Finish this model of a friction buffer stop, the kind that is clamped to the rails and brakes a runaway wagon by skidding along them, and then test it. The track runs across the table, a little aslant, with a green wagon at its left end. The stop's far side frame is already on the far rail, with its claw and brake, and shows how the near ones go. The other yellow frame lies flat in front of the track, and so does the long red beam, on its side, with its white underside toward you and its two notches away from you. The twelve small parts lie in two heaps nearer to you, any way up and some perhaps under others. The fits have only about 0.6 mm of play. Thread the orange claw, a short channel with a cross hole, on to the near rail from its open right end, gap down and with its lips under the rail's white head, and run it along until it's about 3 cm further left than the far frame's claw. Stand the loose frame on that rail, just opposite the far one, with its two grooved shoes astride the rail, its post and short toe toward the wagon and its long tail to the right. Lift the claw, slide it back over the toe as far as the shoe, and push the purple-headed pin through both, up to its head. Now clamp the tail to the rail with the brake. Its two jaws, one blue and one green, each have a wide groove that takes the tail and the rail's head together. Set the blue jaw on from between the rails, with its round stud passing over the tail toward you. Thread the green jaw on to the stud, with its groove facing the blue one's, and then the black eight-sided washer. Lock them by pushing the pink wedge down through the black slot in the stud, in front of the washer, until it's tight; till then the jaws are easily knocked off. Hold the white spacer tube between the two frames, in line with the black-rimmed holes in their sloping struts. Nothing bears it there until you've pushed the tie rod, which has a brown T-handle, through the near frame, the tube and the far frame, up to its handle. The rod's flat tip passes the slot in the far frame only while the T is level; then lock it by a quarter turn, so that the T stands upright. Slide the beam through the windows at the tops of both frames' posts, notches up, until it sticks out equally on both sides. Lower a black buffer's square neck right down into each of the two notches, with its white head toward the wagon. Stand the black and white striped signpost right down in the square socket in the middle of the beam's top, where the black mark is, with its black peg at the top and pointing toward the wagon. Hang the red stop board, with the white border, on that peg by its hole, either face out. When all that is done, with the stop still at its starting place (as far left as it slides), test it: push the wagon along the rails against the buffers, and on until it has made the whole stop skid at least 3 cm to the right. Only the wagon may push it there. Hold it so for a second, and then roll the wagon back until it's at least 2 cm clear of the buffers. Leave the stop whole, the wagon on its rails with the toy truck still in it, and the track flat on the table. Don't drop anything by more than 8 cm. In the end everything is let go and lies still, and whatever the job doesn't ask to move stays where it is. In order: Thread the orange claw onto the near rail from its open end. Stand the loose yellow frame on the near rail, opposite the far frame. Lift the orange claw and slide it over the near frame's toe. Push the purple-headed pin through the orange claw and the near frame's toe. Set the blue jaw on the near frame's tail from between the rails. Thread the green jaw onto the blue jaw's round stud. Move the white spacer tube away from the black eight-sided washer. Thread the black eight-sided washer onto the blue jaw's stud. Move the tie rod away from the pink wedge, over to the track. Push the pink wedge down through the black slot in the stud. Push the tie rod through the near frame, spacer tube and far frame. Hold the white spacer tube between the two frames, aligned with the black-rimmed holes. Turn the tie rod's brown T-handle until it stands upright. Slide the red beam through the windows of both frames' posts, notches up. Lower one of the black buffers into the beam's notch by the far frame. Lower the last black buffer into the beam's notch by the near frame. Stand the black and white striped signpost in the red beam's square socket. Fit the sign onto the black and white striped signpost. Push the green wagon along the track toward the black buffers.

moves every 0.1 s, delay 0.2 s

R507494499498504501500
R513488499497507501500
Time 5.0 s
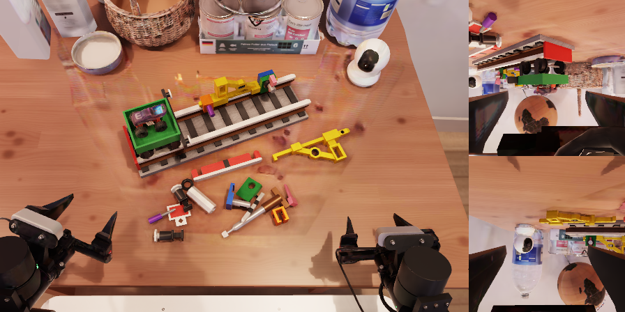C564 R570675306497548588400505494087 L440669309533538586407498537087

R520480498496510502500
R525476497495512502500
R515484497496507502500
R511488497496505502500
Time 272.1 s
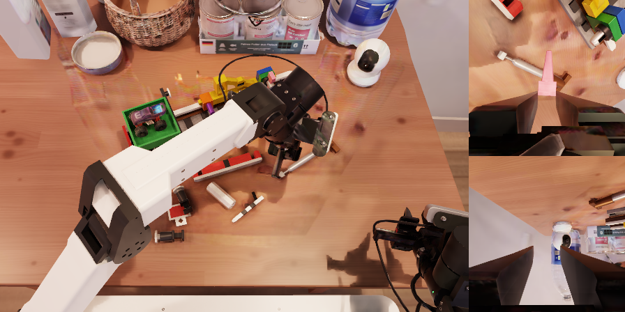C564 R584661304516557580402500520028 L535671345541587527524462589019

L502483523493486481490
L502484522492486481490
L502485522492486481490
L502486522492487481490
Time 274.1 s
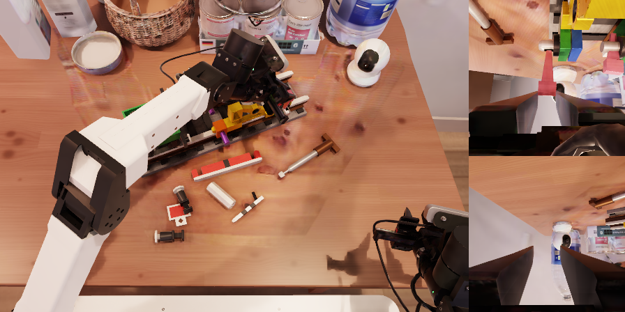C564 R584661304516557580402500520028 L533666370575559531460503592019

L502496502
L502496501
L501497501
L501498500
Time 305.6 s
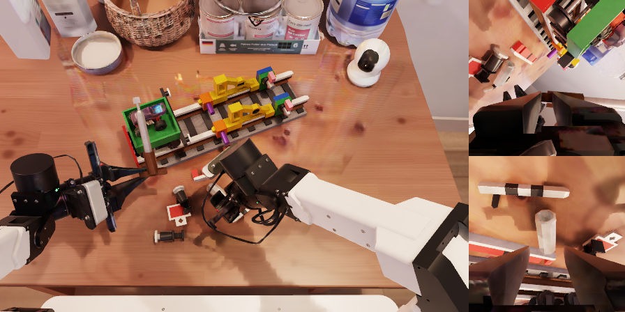C564 R500687322465588531431499428036 L460670325580533549484432572013

R495500502 L483500495483489493490
R496498501 L484500494483488493490
R496497501 L484500495483488493490
R496497501 L484500496484488492490
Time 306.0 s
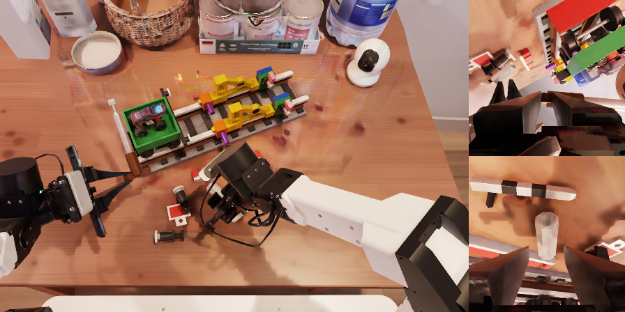C564 R499690323465588533433501426036 L453671324575539553468452581013

R497498500 L485500495484488492490
R498498500 L486499495485488492490
L488499496487489493490
L492499498490492495490
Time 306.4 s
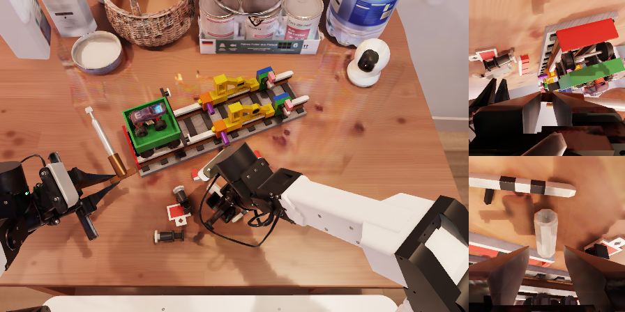C564 R498689323464587534433501426036 L446671322569545557450473582013

L494498499492494495490
L493497499492493495490
L493497498491492495490
L496497499495495496490
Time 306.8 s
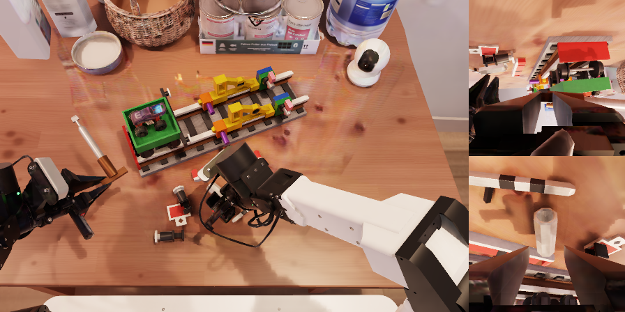C564 R498689324464587534433501426036 L443672321565549558439488579013

L496497499496496496490
L495497499495495496490
L498497499497497497490
L500497500
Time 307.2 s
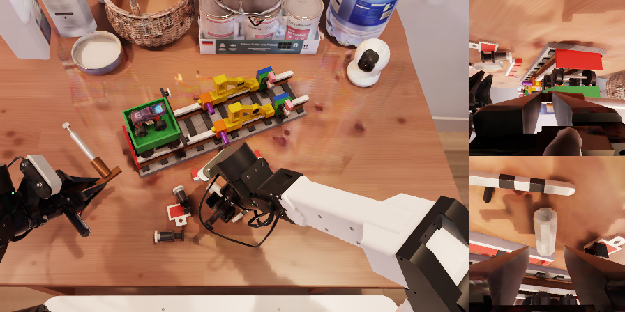C564 R498689324464587534433501426036 L440672321563551559432499574013

L500496500
L500496500
L501497500
L501496501
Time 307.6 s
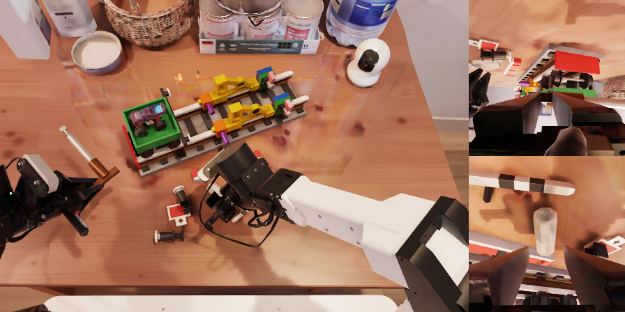C564 R498689323463587534433501426036 L440672321562552559430502572012

L501497501
L501497500
L501498500
hold
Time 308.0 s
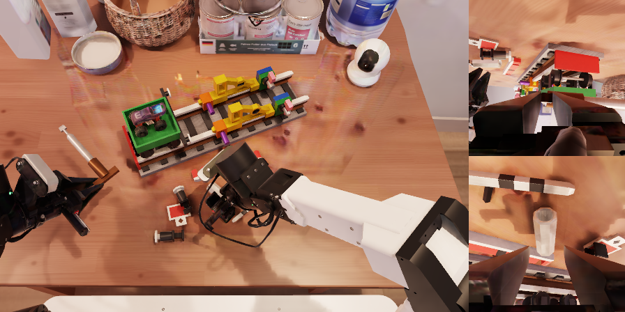C564 R498689323463587534433501426036 L440672321562552559431501572012

hold
hold
R498505502500503499500
R497510504500505499500
R497511505500504499500
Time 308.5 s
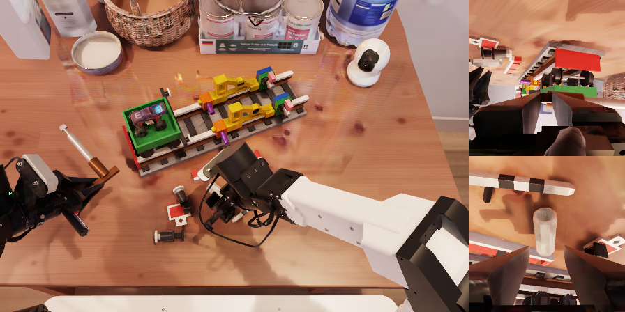C564 R498689323463587534433500426036 L440671321563551559431501572012

R497509507
R496507507
R497507507
R498504505501501499474
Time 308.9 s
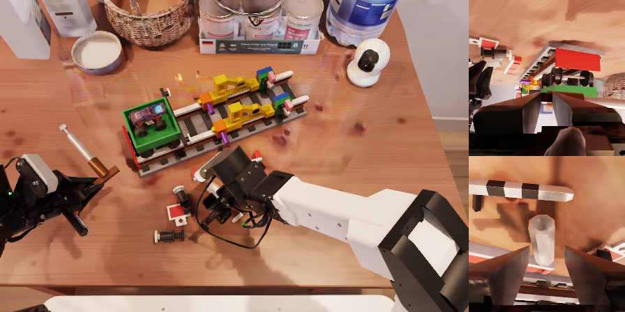C564 R497693324465587534431500428036 L440671321563551559431501572012

R500502504501501499474
R500500503501501500485
R500500502501501500488
R500500502500501500488
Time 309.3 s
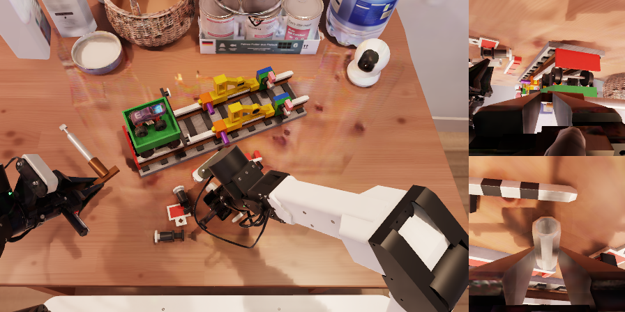C564 R496695325465587534431501428023 L440671321563551559431501572012

R501500502500501499488
R501493501
R501486501
R500479500
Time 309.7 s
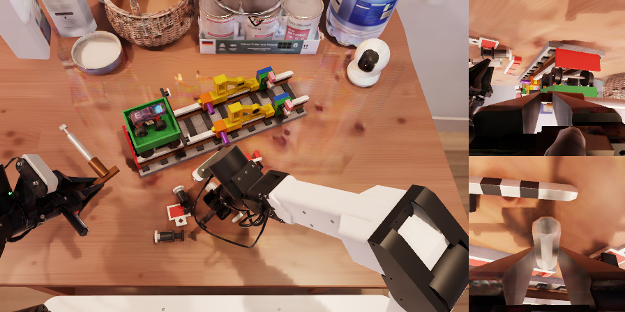C564 R496694325466587535430501428023 L440671321563551559431501572012

R499476500
R500481499
R501486499
R501493499
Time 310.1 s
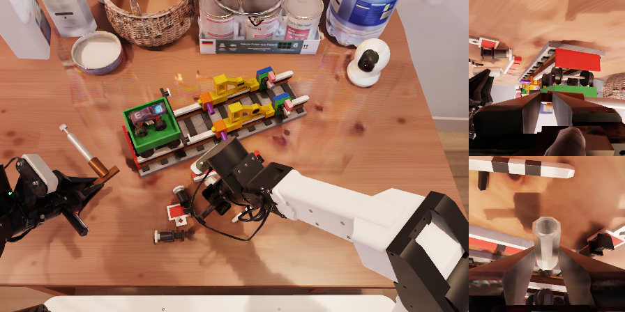C564 R496687326466587535430501429023 L440671321563551559431501572012

R500496500
hold
R500498500
hold
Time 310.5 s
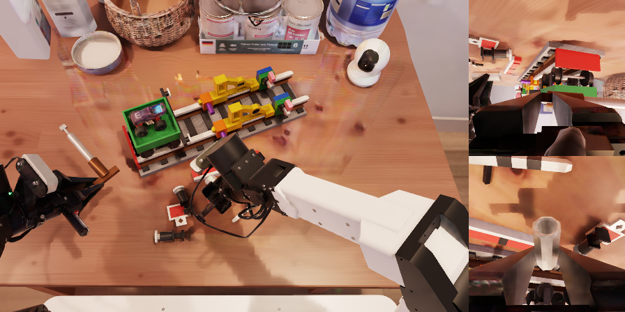C564 R496685326466588535430501429023 L440671321563551559431501572012

hold
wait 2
R502490505
R503481510
R507470523499504503490
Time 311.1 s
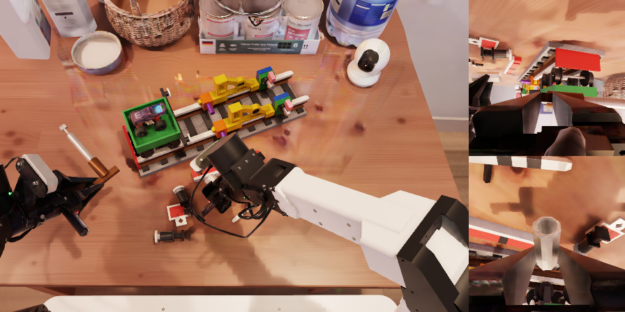C564 R496684326466588535430501429023 L440671321563551559431501572012

R510467531498506505490
R513468538497508507490
R513472540496508508490
R512482537496507507490
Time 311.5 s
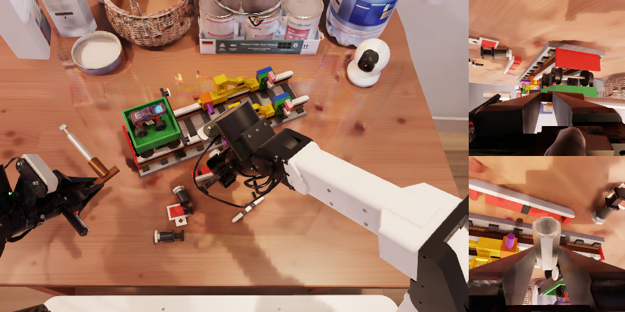C564 R499672336464585538425498434023 L440671321563551559431501572012

R510488533497506506490
R508491530497505506490
R508494532497506506490
R508496534497506506490
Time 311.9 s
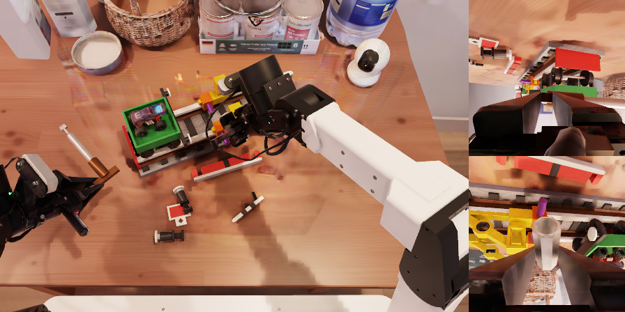C564 R504664351461583540419490442023 L440671321563551559431501572012

R508499534498506506490
R508503534498506507490
R507507533498506507490
R506508530499505506490
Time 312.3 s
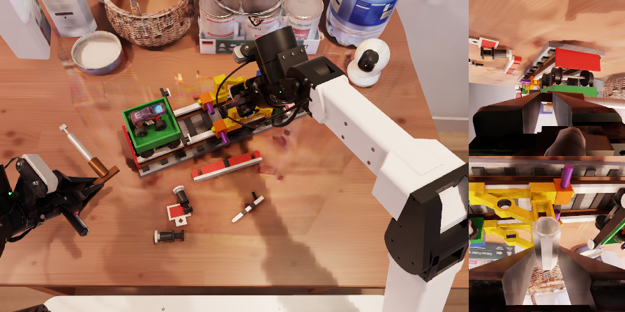C564 R507662365459581543415483450023 L440671321563551559431501572012

R503505520500503504490
R501506515500501504490
R500509514500501504490
R501511514500501503490
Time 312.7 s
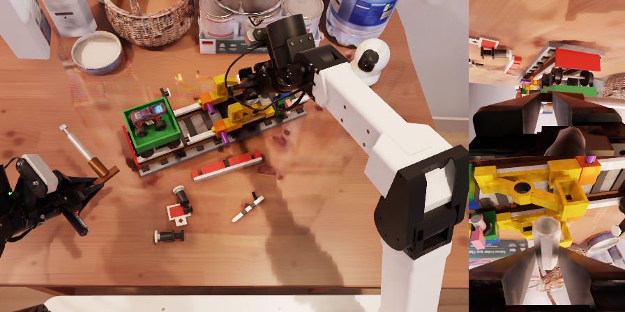C564 R510664374457579545413478456023 L440671321563551559431501572012

R501509512
R499506510500500502490
R499505507
R499506505
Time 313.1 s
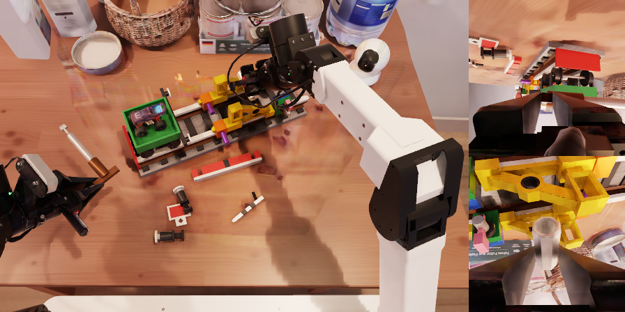C564 R511667378456578545413476458023 L440671321563551559431501572012

R499507505
R499509506
R499509505
R499506504
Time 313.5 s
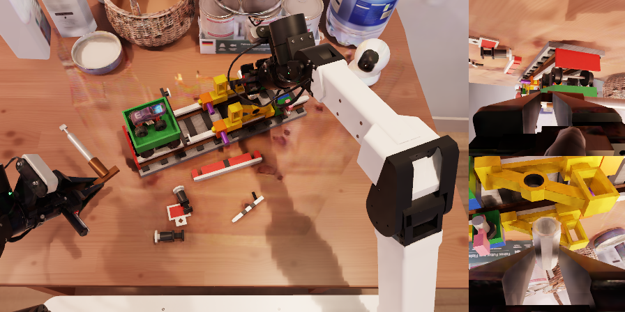C564 R511669380456578545413475458023 L440671321563551559431501572012

R499503503
R499503502
R499502502
R499502502
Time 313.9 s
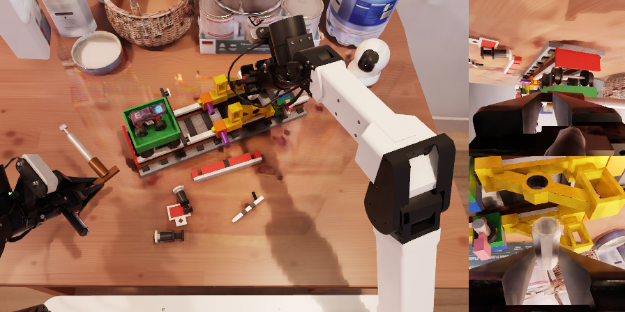C564 R511670381456578545412475459023 L440671321563551559431501572012

R499502501
hold
hold
hold
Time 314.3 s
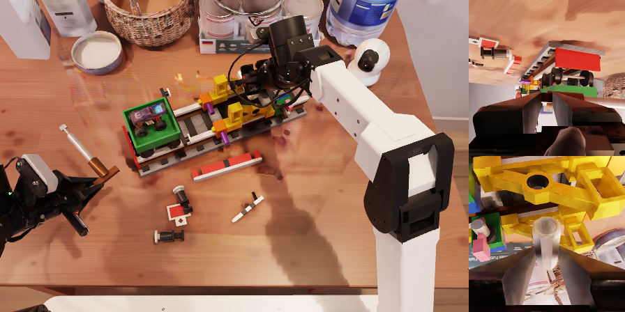C564 R511670381455577545413474458023 L440671321563551559431501572012

hold
R500502499
R501503499
R501506498
R501506498
R501504497500499500490
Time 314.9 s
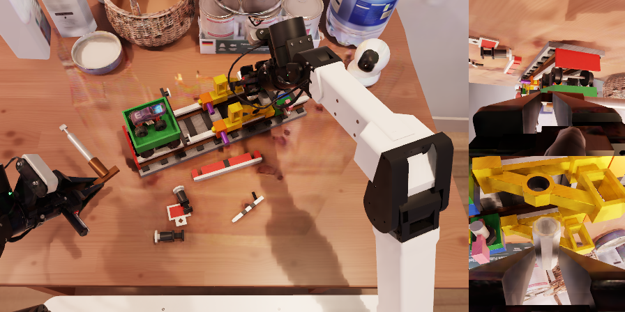C564 R511671381455577545413474458023 L440671321563551559431501572012

R502502496
R503500495
R503497495
R502497497
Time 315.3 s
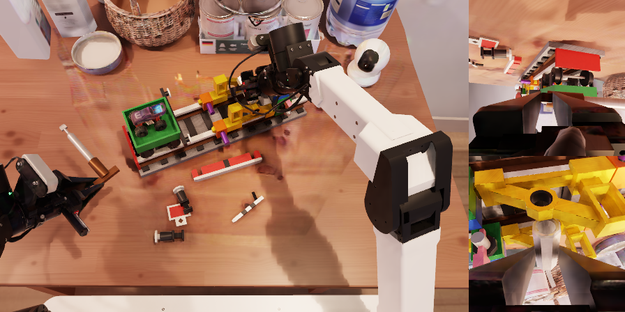C564 R511674380455578544413474457023 L440671321563551559431501572012

R501498498
R501501498496500498490
R500503498492500496490
R501508497491500495490
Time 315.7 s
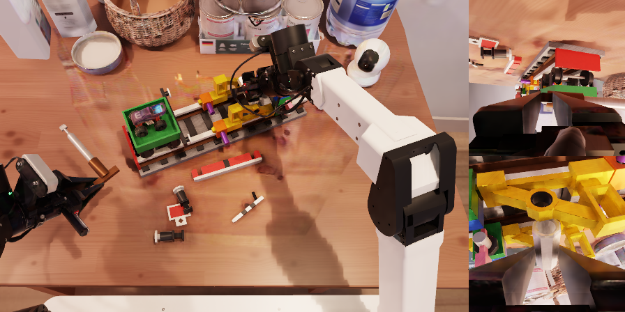C564 R512673380455577545413474457023 L440671321563551559431501572012

R501512495490500495490
R501512497494500496490
R500510498497500498490
R500507499
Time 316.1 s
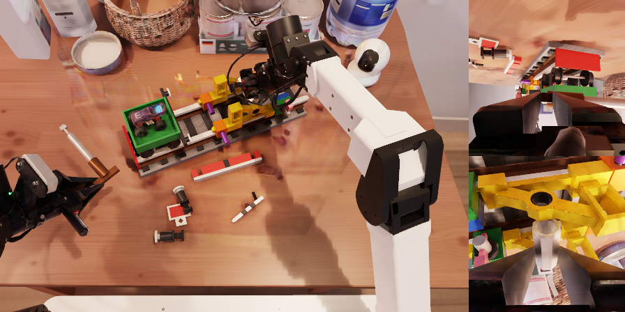C564 R511675380458583537413474459023 L440671321563551559431501572012

R500508500
R499508500
R500507500
R500505500
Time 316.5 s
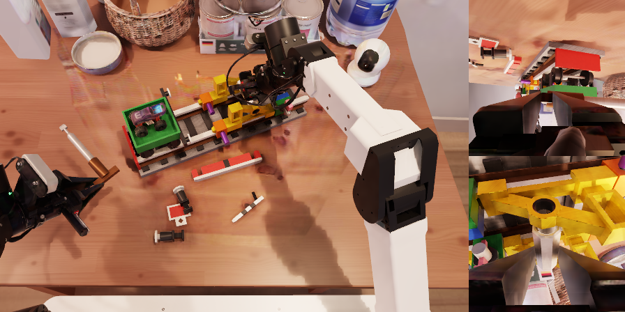C564 R511677380458583536412474459023 L440671321563551559431501572012

R500503500
R500502500
R500502500
hold
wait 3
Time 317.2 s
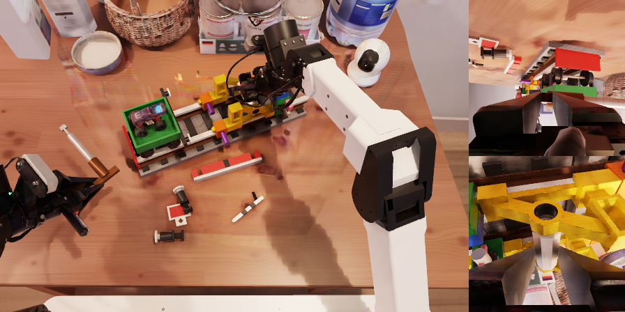C564 R511679380458584535412474460023 L440671321563551559431501572012

hold
R500501500 L507491500
R500502500 L514483500
L523480500499501501490
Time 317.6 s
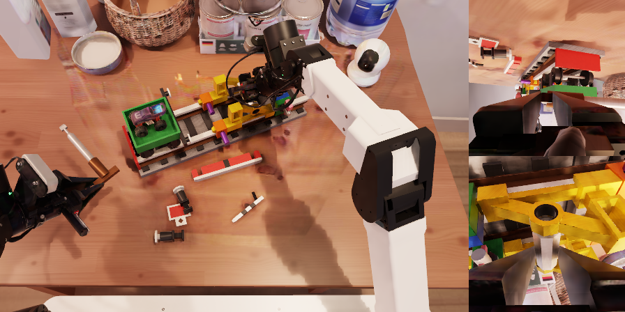C564 R511679380459584536412474460023 L440671321563551559431501573012

L528483501497502501490
L528485501496502502490
L529488502497501502490
L531491502497501502490
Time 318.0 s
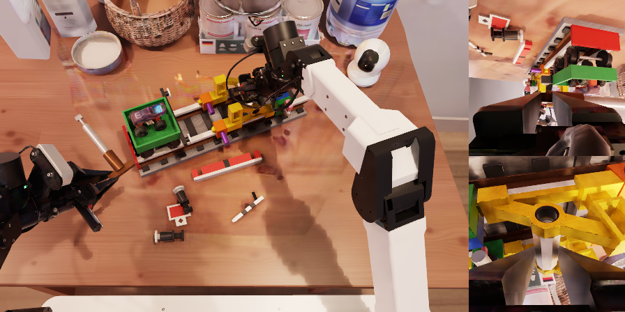C564 R511679380459584536412474460023 L450663321565551556435500576012

L532491503498502502490
L532492504499502503490
L533494505500501503490
L533495505500501502490
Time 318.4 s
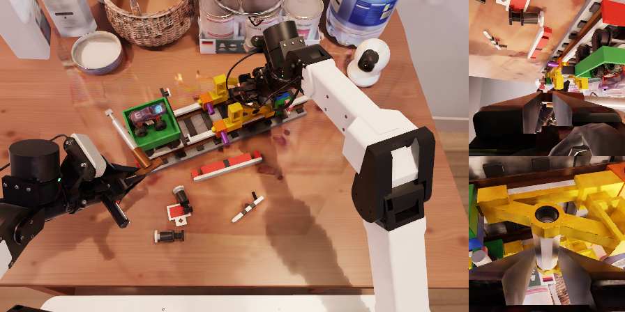C564 R511679380459584536412474460023 L464659320567555550440500580012

L534497506500501501490
L535499506501501501490
L535500506501501501490
L534501507502501500490
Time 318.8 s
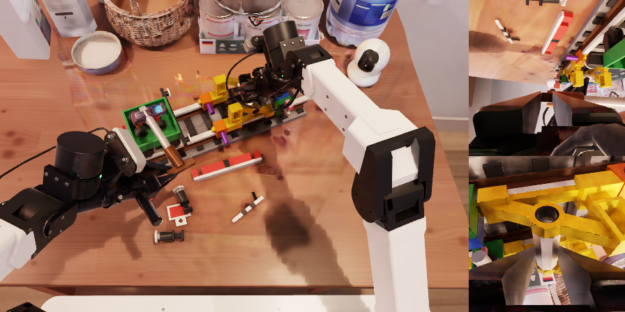C564 R511679380459584536412474460023 L478658320568557545445500584012

L535503507502501500490
L535504507502501500490
L535505507503501499490
L534507508503501498490
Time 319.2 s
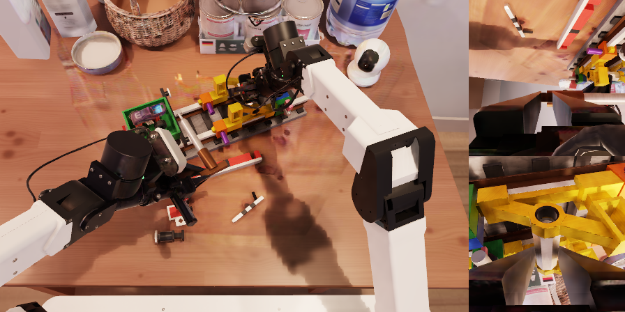C564 R511679380459584536412474460023 L492660320570558541450499587012

L534507508502501498490
L534509508502501498490
L534512508502501497490
L532513508502501497490
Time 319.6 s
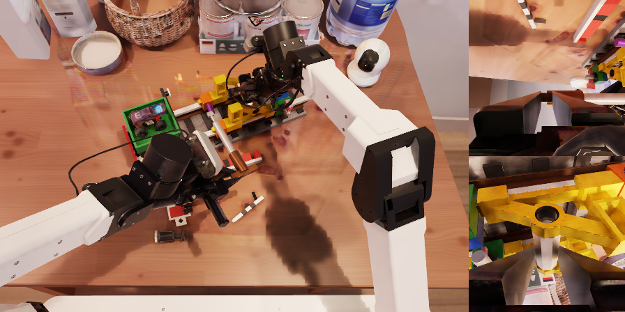C564 R511679380459584536412474460023 L506664321573557538454499589012

L531514510503501497490
L529515511503501497490
L525515510502500497490
L516509508502499497490
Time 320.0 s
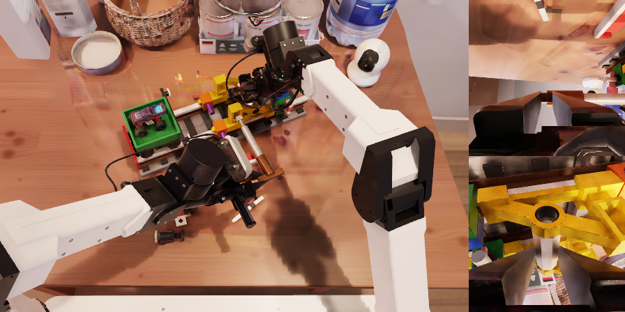C564 R511679380459584536412474460023 L519671323576554535459500591012

L512507508
L511508510
L510510509
L508509508
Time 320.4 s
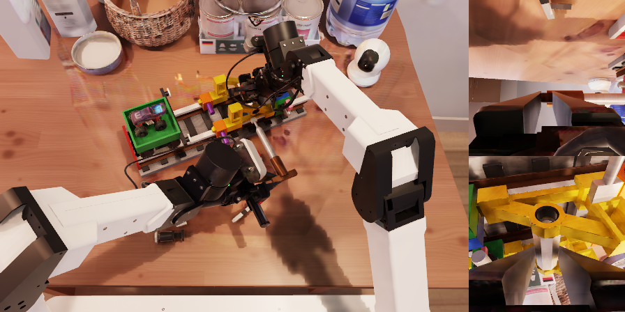C564 R511679380459584536412474460023 L525675324578552534460500592012

L506506507
L503503506501499499490
L501503508
L500503509
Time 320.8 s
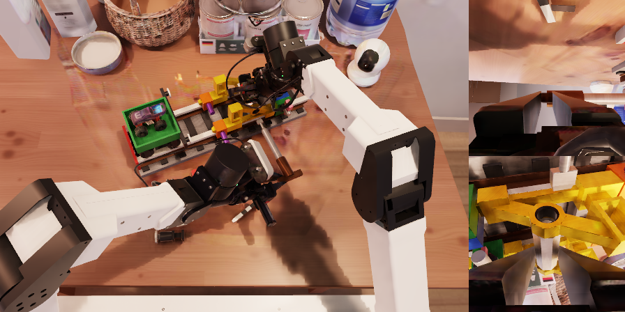C564 R511679380459584536412474460023 L528679326578552534460500592012

L499504510
L499504510501498501490
L499503507
L499502505
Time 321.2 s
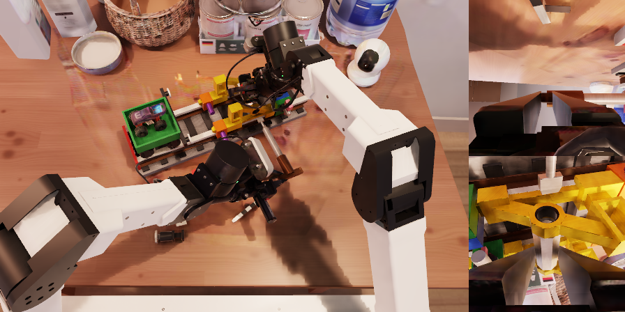C564 R511679380459584536412474460023 L529680328579552533460501592012

L499503503
L499503503
L499503503
L499502503
L499501503
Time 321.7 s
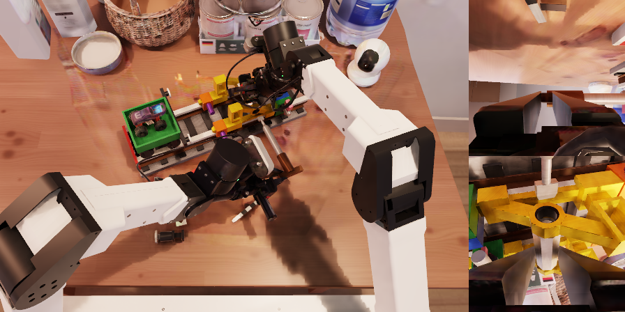C564 R511679380459584536412474460023 L529680328579552534460501592012

L499500502
hold
hold
hold
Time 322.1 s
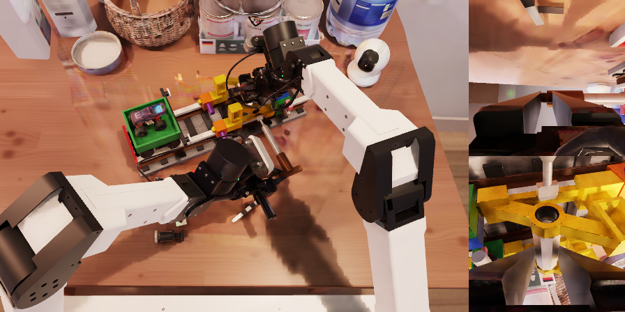C564 R511679380459584536412474460023 L529680329578552535459500591012

hold
L498500503
L496500506499501501490
L496500507
L497500505
L498501503
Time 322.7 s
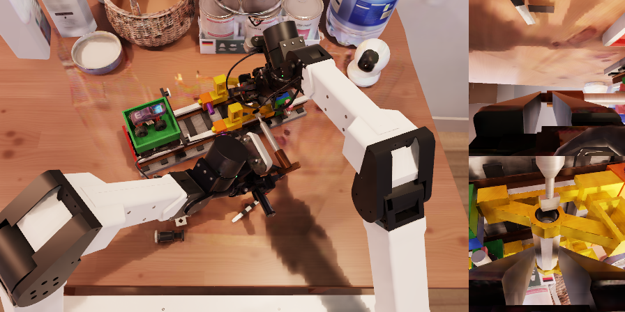C564 R511679380459584536412474460023 L528680331578552535459499591012

L498501503
L498501504
L497501504
L497500505
